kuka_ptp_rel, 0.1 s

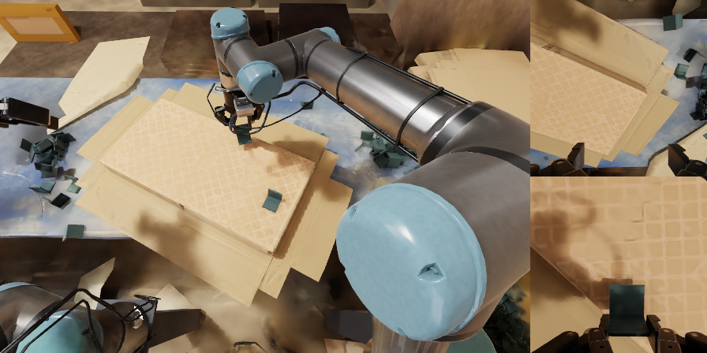R joints 118 -60 73 -103 -90 13, 551 65 180, 0 0 -100, -26 97 0, 42. L joints 72 -126 113 -102 -82 -15, 368 431 409, 45 0 -89, 3 100 1, 88. Camera 69 -3 758, 47 0 -88, 0 -100 1

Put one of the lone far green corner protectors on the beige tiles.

R: PTP_REL {A1 -0.08, A2 0.01, A3 0.00, A4 -0.01, A5 0.00, A6 -0.07}
R: GRIP(17.4)
